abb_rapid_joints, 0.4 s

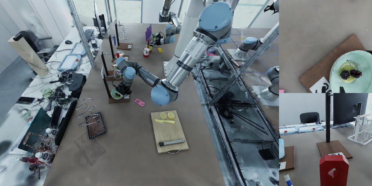R joints -4 -79 125 -137 32 141, 324 -294 146, 85 -32 -42, -35 -93 0, 17. L joints -55 -122 -86 70 118 65, 552 463 112, 24 -11 -96, 84 -47 27, 25. Camera 403 1107 996, 1 -59 -80, -100 -4 2
T_ROB_R: MoveAbsJ [-3.8,-78.7,124.9,-137.2,31.8,140.9], vmax, fine, tool0;
T_ROB_R: g_MoveTo 16.8;
T_ROB_L: MoveAbsJ [-54.9,-121.8,-85.7,69.9,118.3,65.2], vmax, fine, tool0;
T_ROB_L: g_MoveTo 25.2;

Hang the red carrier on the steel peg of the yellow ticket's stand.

T_ROB_R: MoveAbsJ [-4.6,-75.8,137.6,-153.8,31.9,142.4], vmax, fine, tool0;
T_ROB_R: g_MoveTo 0.5;
T_ROB_L: g_MoveTo 26.1;
